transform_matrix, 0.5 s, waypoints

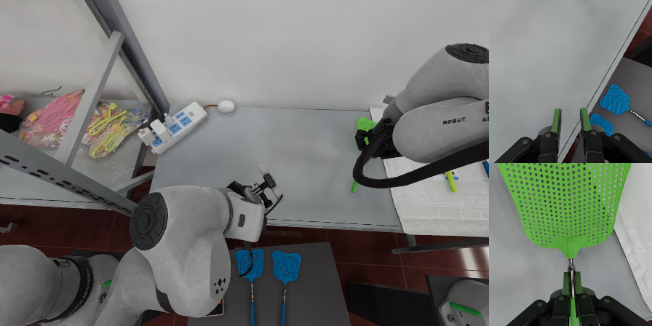R 382 -249 48, -6 5 -100, -41 -91 -2, 8. L 209 60 80, 30 -42 -86, -83 -56 -1, 27. Camera 66 71 654, 42 6 -91, 7 -100 -3
right matrix: 0.912 -0.405 -0.058 0.382 -0.403 -0.914 0.046 -0.249 -0.072 -0.019 -0.997 0.048; gripper: 0.008
left matrix: 0.476 -0.828 0.295 0.209 -0.714 -0.560 -0.420 0.060 0.513 -0.011 -0.858 0.080; gripper: 0.027

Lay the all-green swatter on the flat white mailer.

right matrix: 0.992 -0.127 -0.027 0.405 -0.127 -0.992 0.012 -0.344 -0.028 -0.008 -1.000 0.054; gripper: 0.000
left matrix: 0.501 -0.817 0.285 0.209 -0.708 -0.576 -0.409 0.066 0.499 0.003 -0.867 0.082
